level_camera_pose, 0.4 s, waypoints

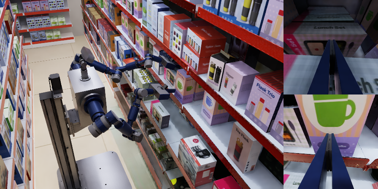R 235 1016 1533, 86 26 44, 45 3 -89, 0. L 302 962 1810, 83 45 32, 36 -1 -93, 0. Base. Camera 1442, 0 56 83, 100 0 0
R559754633586526544545503411000 L575740703583545532536499407000 B500500500

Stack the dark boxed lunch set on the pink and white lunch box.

L574734704584544531535499406000
